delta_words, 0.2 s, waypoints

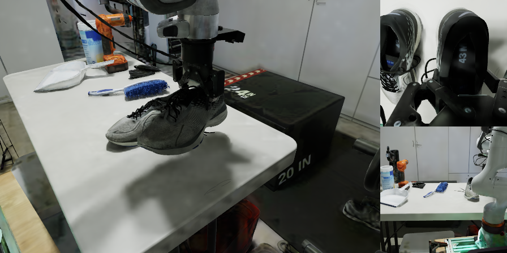R 10 311 589, -2 100 1, 73 2 -68, 80. Camera 449, -1 54 84, 100 3 0

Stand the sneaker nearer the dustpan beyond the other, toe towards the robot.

R right 6 down 37 away 1 tipnear 1 cw 1 tipright 1 close 40
